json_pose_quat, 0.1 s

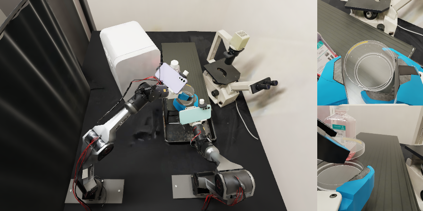R 415 -220 209, 99 10 -12, 10 -99 1, 99. L 424 -213 259, 47 -64 -61, -81 -59 -1, 96. Camera -111 -38 964, 53 -3 -84, -4 -100 1
{"right": {"position": [0.415, -0.220, 0.209], "rotation": [0.030, -0.746, -0.043, -0.664], "gripper": 0.099}, "left": {"position": [0.424, -0.213, 0.259], "rotation": [0.196, 0.799, -0.411, 0.393], "gripper": 0.096}}

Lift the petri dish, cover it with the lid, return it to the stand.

{"right": {"position": [0.419, -0.219, 0.233], "rotation": [0.033, -0.727, -0.040, -0.685], "gripper": 0.094}, "left": {"position": [0.425, -0.213, 0.259], "gripper": 0.091}}
